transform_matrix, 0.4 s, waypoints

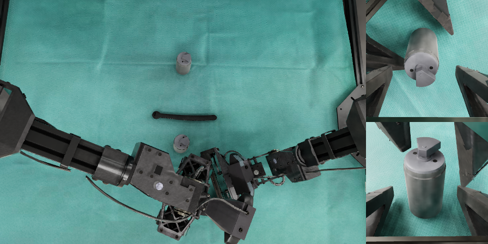R -159 -12 17, -32 92 -24, 94 33 1, 65. L -158 -5 63, 0 -1 -100, -92 39 -1, 65. Camera -167 30 794, 22 -5 -98, 1 -100 5
right matrix: -0.089 0.944 -0.318 -0.159 0.227 0.330 0.916 -0.012 0.970 0.009 -0.244 0.017; gripper: 0.065
left matrix: -0.391 -0.920 0.004 -0.158 -0.920 0.391 -0.008 -0.005 0.006 -0.007 -1.000 0.063; gripper: 0.065

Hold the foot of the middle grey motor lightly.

right matrix: -0.135 0.944 -0.302 -0.148 0.365 0.331 0.870 -0.041 0.921 0.007 -0.389 0.062; gripper: 0.066
left matrix: -0.283 -0.947 -0.154 -0.142 -0.873 0.321 -0.367 0.006 0.397 0.031 -0.918 0.120; gripper: 0.066
